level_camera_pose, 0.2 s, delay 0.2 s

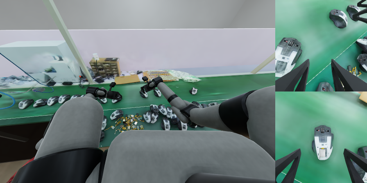R 83 549 563, -31 82 48, 84 0 54, 86. L -164 537 461, 57 69 44, 81 -40 -43, 43. Base. Camera 654, 1 72 70, 100 -1 0
R521637391469582548584500554086 L459634365557569544581460457043 B500500500

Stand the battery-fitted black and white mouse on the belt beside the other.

done
